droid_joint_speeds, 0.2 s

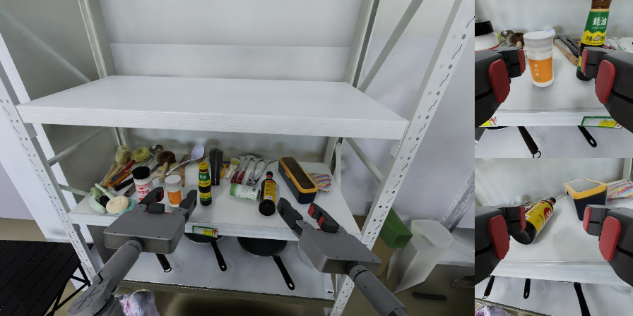R joints 94 -107 68 98 -28 -30 -149, 741 -218 72, 96 21 -20, 14 -94 -31, 106. L joints -99 -80 154 -110 54 68 -66, 777 218 95, 97 -9 -25, -11 -99 -7, 106. Torso joints 434. Base. Camera 130 0 623, 87 0 -50, 0 -100 1

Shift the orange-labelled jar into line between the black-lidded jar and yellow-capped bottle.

[0.00, 0.00, 0.00, 0.00, 0.00, 0.00, 0.00, 0.00, 0.21, 0.75, -0.57, -0.23, -0.42, -0.97, -0.11, 0.00, 0.000, 0.000, 0.000, 0.00]
